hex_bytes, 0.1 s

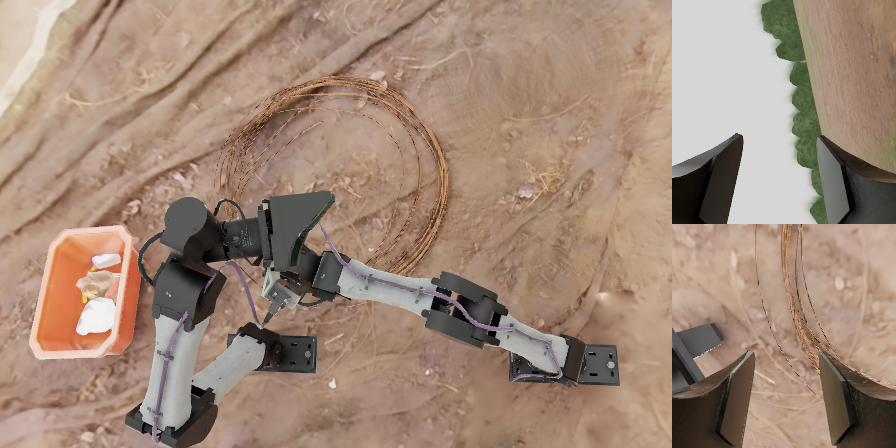R -303 1187 208, -58 78 23, 54 16 83, 53. L -150 740 235, 99 6 10, -9 96 26, 61. Camera 1575, -17 95 26, 98 18 0

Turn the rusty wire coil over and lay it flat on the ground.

done
